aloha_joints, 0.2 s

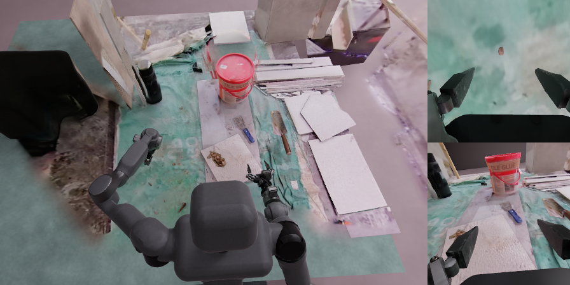R joints -101 75 34 129 13 -14 0, 419 -214 197, 95 14 -28, 15 -99 0, 88. L joints -2 -46 49 -69 -150 -9 -77, 552 385 42, 7 23 -97, 96 -29 0, 87. Camera -103 18 1442, 47 -1 -88, -5 -100 -2
[-0.030, -0.804, 0.861, -1.209, -2.626, -0.165, -1.344, 0.99, -1.757, 1.314, 0.592, 2.246, 0.232, -0.238, -0.007, 1.00]

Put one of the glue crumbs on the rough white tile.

[-0.022, -0.800, 0.861, -1.195, -2.627, -0.158, -1.331, 0.99, -1.757, 1.314, 0.592, 2.246, 0.232, -0.238, -0.007, 1.00]
